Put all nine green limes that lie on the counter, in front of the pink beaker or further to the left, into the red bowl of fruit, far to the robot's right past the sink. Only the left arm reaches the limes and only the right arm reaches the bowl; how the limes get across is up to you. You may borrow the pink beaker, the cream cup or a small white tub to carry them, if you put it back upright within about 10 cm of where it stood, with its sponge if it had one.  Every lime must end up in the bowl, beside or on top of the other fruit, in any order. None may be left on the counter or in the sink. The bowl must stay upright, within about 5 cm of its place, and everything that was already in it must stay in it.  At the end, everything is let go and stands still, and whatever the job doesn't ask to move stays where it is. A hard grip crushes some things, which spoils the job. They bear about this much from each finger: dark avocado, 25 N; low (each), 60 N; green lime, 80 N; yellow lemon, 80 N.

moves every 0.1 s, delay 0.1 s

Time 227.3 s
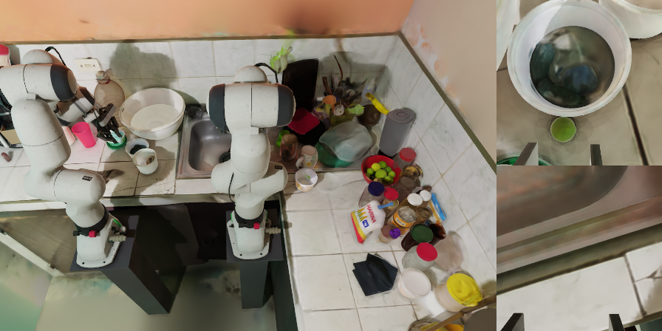C551 R492773472501599483597496478061e496624397 L333776514535594495479503402039e341634434

R453510485502493505500 L498505507
R453513484501496504500 L499504505
R456514484500498503500 L500502502
R459516484
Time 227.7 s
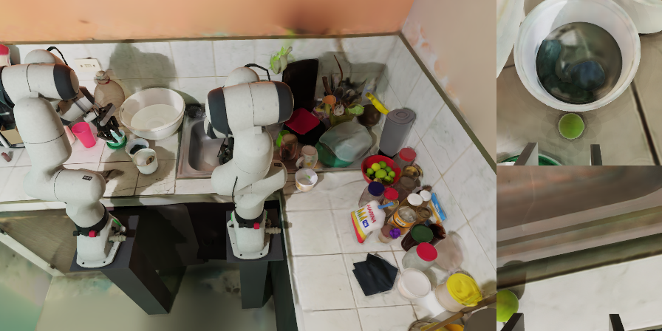C551 R479775470499599485599498484061e495624398 L332778516536593494478502402039e340635436

R463516484 L501498499
R468515485 L501497498
R474513486 L501497498
R478511488 L501497498
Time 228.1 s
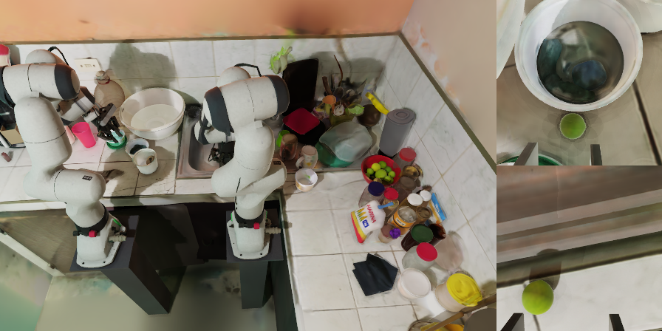C551 R470779468500599485599498485061e493624402 L332778516536593494478502403039e341636437

R482509490499502502500 L501497498
R484507491499502502500 L501497498
R485506491499502502500 L501497498
R485506492 L501497498
